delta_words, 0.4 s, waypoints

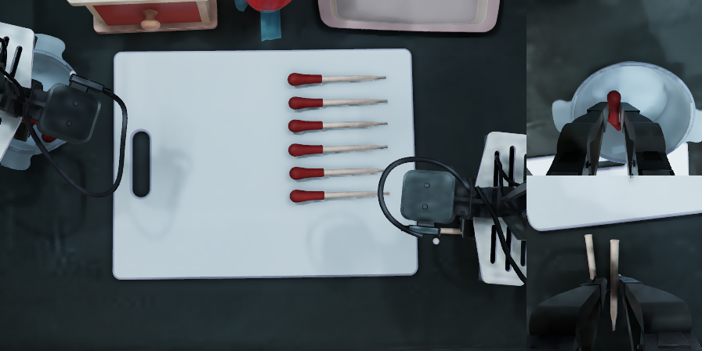R 250 682 4, -6 100 -4, 10 5 99, 5. L -257 678 112, 6 99 -8, 22 7 97, 10. Camera 714, 2 100 7, 100 -2 0

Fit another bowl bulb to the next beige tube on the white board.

R left 79 up 75 tipnear 14 cw 28 tipleft 18 close 5 L right 57 up 86 away 5 tipaway 9 cw 21 tipright 27 close 10
